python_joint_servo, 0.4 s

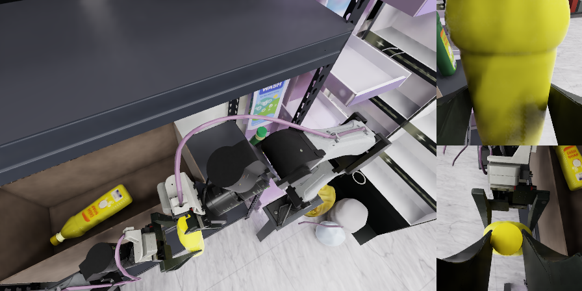R joints 86 82 100 -47 1 0, 32 -8 355, 9 86 -50, 100 -9 2, 32. L joints -74 81 28 62 26 -3, 34 -8 214, -19 -97 14, -98 18 -2, 79. Camera -86 -22 800, 48 -26 -84, -47 -88 0
right.servo_j([1.496, 1.439, 1.744, -0.827, 0.021, -0.005])
right.gripper.move(0.032)
left.servo_j([-1.300, 1.415, 0.489, 1.082, 0.452, -0.046])
left.gripper.move(0.079)

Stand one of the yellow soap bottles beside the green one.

right.servo_j([1.500, 1.399, 1.765, -0.799, 0.024, -0.002])
right.gripper.move(0.000)
left.servo_j([-1.299, 1.453, 0.457, 1.073, 0.452, -0.050])
left.gripper.move(0.087)
